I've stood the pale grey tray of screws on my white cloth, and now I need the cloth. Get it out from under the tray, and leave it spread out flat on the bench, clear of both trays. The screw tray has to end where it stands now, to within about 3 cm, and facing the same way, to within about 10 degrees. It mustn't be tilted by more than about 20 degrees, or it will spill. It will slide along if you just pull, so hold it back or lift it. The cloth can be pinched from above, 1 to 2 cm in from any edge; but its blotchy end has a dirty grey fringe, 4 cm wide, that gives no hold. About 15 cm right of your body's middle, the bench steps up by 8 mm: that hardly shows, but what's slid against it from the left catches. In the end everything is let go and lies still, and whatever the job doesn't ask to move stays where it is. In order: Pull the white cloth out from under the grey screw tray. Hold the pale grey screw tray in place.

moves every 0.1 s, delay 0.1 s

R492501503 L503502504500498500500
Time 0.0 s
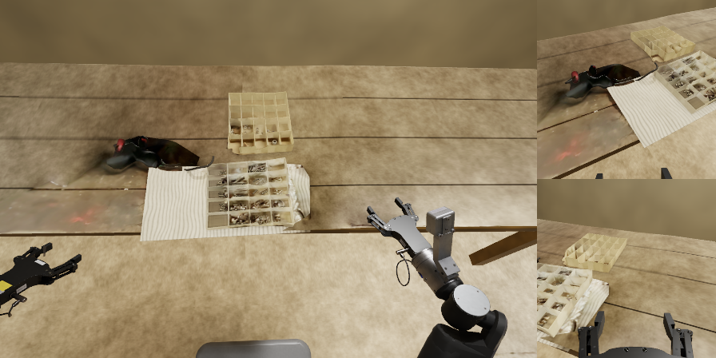C559 R575668331470527591595500531070e569695210 L392671301531560574593497464070e395671186

R483503505 L505505508499496500500
R472505508498500500490 L510508513499495500490e500502505
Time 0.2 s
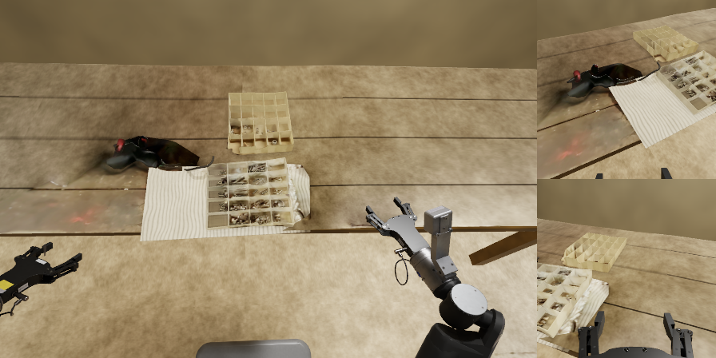C559 R572669332470527592595499531070e568696210 L393672303528561574594497467070e396672187

R466506510497501500490 L512509516499494500490e501505508
R458507513497501500484 L515514517497494501485
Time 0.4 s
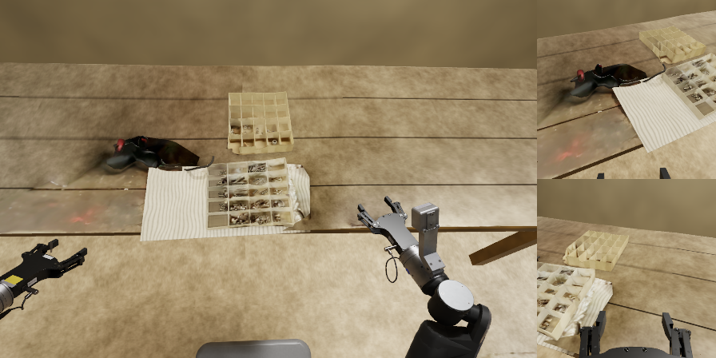C559 R567671334472530591596500529062e565696211 L394674306524562575596497472062e396673189

R454510514495501500489 L517514521498493500490
R448512515494501499484e484501514 L519515524498491500485
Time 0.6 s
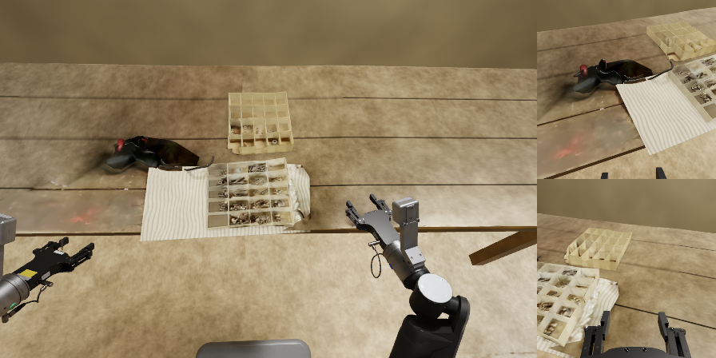C559 R558674337474534590596500527053e562697213 L397677310519563575598497478054e396675191

R445512516494502499489e481501516 L520517524497491500489e484487508
R442516517493502499483 L519524525495489502484e486491516
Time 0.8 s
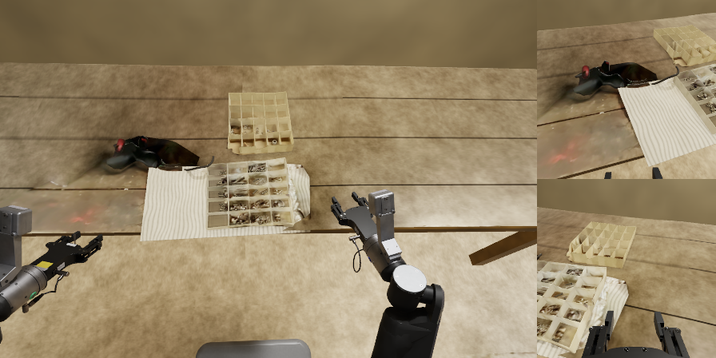C559 R548677341477539589597500524043e557697217 L400679315515563576599496484045e395674193

R441517518492502499488 L522527527495488502489
R439518518491502500482 L524527530496487502484
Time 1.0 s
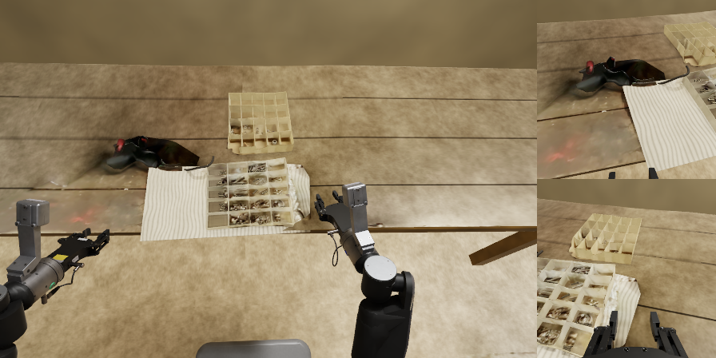C559 R538681344481545587598500522033e551696221 L402684319507566575600498492035e394674197

R439518518491503500488 L526526531496488501489e515521542
R440519517490503499493 L527523530497490499494e521521542
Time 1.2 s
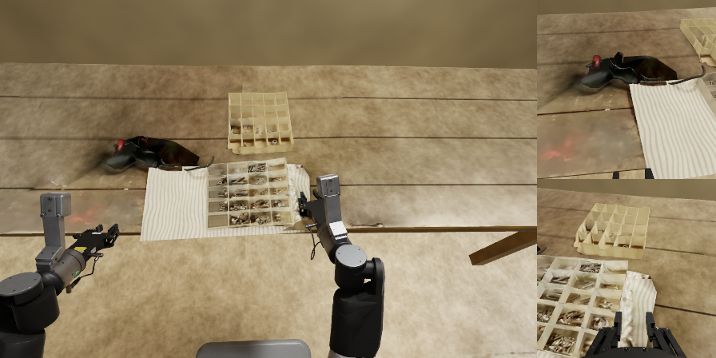C559 R527686348484551585598500518022e543695225 L406690325499568573600499503026e397678205

R441519516490503499500e490491531 L524519528498491499500
R449518516490503498500 L521518525498491499500
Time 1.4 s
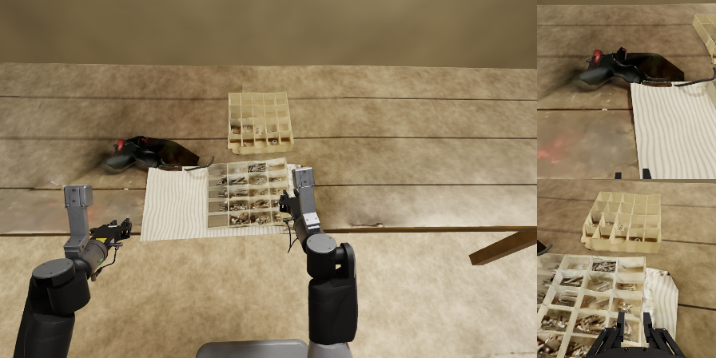C559 R515690351486557581599503515021e539693231 L410694330492570571599500511025e402682212

R453520516489503497500 L521517524498492499500e518509531
R457517515490503496500e499483541 L517515522498492500500e508501526
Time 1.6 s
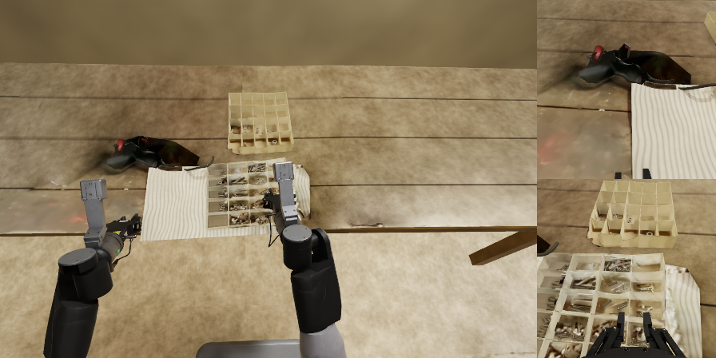C559 R505695354489564576599503512021e538690238 L414697335489571570598499517025e407685219

R463511515493503496500 L513514518498493501500
R473509512495502497500 L513511515498495500500
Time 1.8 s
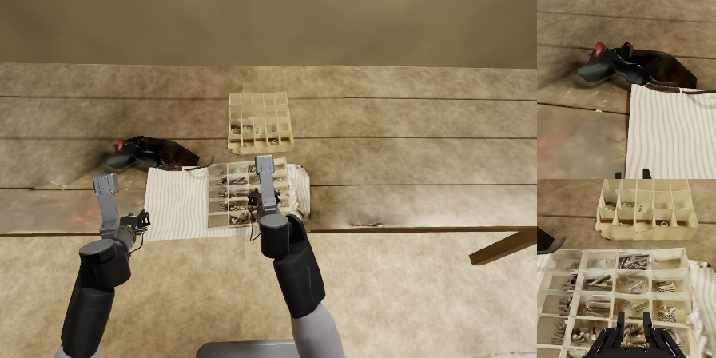C559 R498698356492569572600501509021e538687245 L416700339484572568597500523025e409686223

R478507509496501498500 L511510512499496499500e501497515
R488503505 L506505507e494494508
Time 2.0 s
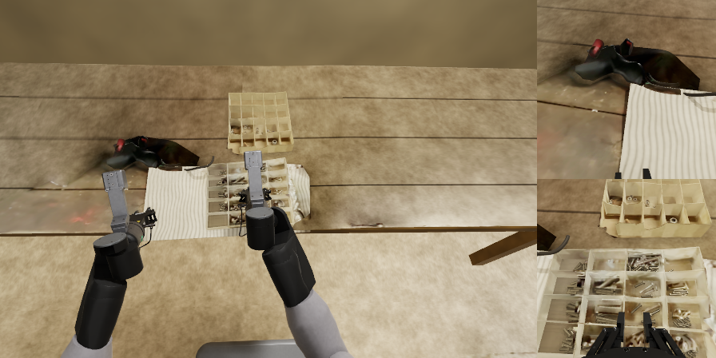C559 R493700358494571570600501508021e537684250 L419702341483572567597499526025e410685226

R496499503 L499502502
hold
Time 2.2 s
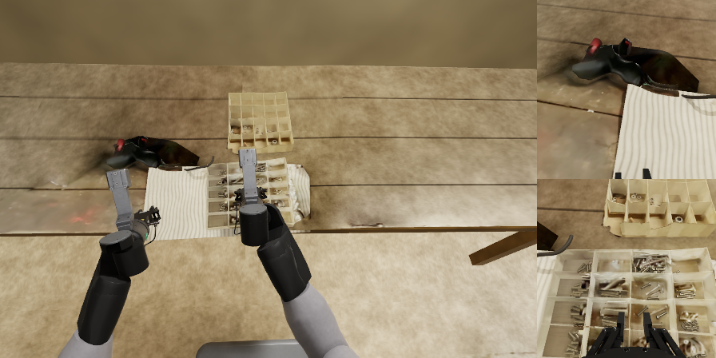C559 R492700359494571570600500508021e537683251 L419703342482572567597500526025e409685227

hold
hold
